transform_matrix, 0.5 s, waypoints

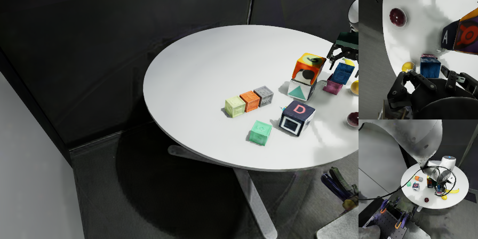R 576 -286 86, 0 1 -100, 91 42 0, 83. Camera 149 559 649, 65 -25 -72, -43 -90 -7
matrix: -0.422 0.907 -0.003 0.576 0.907 0.422 0.007 -0.286 0.008 0.001 -1.000 0.086; gripper: 0.083

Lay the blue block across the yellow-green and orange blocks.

matrix: -0.424 0.906 -0.004 0.576 0.906 0.424 0.002 -0.286 0.004 -0.002 -1.000 0.085; gripper: 0.078
